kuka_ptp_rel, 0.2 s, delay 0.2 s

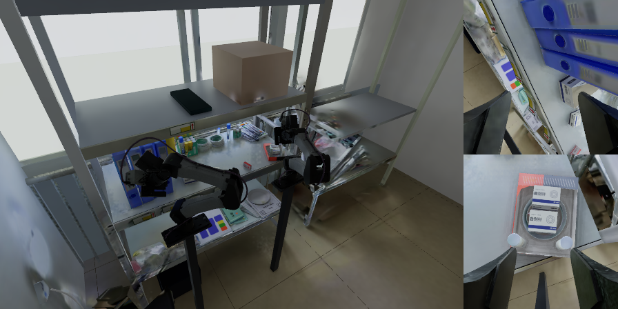R joints -23 22 24 -35 -1 0, 189 -386 138, 78 -31 -54, -37 -93 -1, 62. L joints 47 30 43 -62 20 -34, 154 363 182, 66 21 -72, 74 -34 58, 75. Camera -678 503 901, 69 -43 -58, -53 -85 0

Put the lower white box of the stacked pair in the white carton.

R: PTP_REL {A1 0.26, A2 0.01, A3 -0.05, A4 -0.04, A5 -0.05, A6 -0.03}
R: GRIP(62.5)
L: PTP_REL {A1 -6.00, A2 -3.14, A3 -2.04, A4 1.69, A5 -0.41, A6 2.28}
L: GRIP(73.6)
